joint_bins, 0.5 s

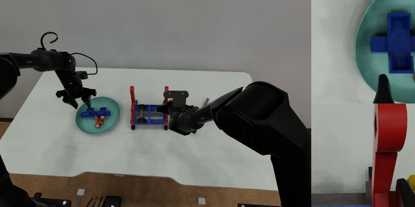R joints 40 131 -62 55 -38 -24, 427 -62 82, 80 5 -59, 6 -100 0, 16. L joints 2 123 -82 1 57 -6, 383 316 96, -10 -1 -99, 12 -99 0, 47. Camera 10 -9 658, 58 3 -82, 6 -100 0

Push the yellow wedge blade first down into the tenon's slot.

130 137 131 113 108 145 0 128 128 128 128 128 128 119
